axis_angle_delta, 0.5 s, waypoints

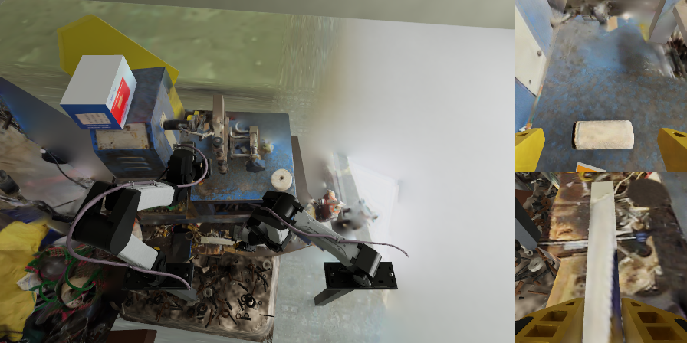R 184 96 18, 6 78 -62, 100 -6 1, 26. L 377 236 332, 80 1 -59, 2 -100 1, 84. Camera -163 -9 1193, 50 1 -86, 0 -100 -1

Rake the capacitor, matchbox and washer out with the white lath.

right position: -0.6 -0.2 -0.7; rotation: 0.42 0.44 0.80 3.5; gripper: 0.0
left position: 0.0 0.0 -1.0; rotation: 0.72 0.10 0.69 1.4; gripper: 8.4
